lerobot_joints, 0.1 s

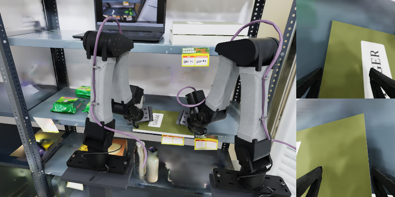R joints 35 103 23 40 16 36, 323 -61 26, 76 20 -62, 0 -95 -31, 71. L joints -15 101 16 48 -1 -22, 333 145 24, 77 -18 -61, 0 -96 29, 70. Camera -458 0 498, 90 14 -42, 16 -99 2
{"right_j1.pos": 34.9, "right_j2.pos": 102.6, "right_j3.pos": 22.9, "right_j4.pos": 39.9, "right_j5.pos": 15.5, "right_j6.pos": 35.6, "right_grip.pos": 79, "left_j1.pos": -14.9, "left_j2.pos": 100.8, "left_j3.pos": 16.1, "left_j4.pos": 47.5, "left_j5.pos": -1.4, "left_j6.pos": -22.2, "left_grip.pos": 78}

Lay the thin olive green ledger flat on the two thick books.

{"right_j1.pos": 32.6, "right_j2.pos": 92.5, "right_j3.pos": 23.8, "right_j4.pos": 29.7, "right_j5.pos": 17.7, "right_j6.pos": 32.6, "right_grip.pos": 77, "left_j1.pos": -10.6, "left_j2.pos": 87.3, "left_j3.pos": 17.0, "left_j4.pos": 32.6, "left_j5.pos": 1.9, "left_j6.pos": -18.3, "left_grip.pos": 78}
